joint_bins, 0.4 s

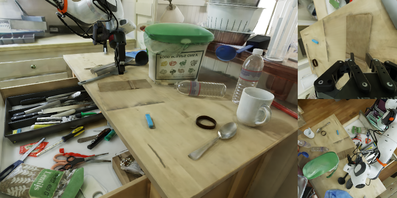R joints 13 47 -10 -67 -26 89 38, 660 -62 51, -32 -56 -76, 36 67 -65, 30. Camera 177 -631 312, 68 57 -47, 67 -74 6

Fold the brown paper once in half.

131 139 127 175 130 94 116 128
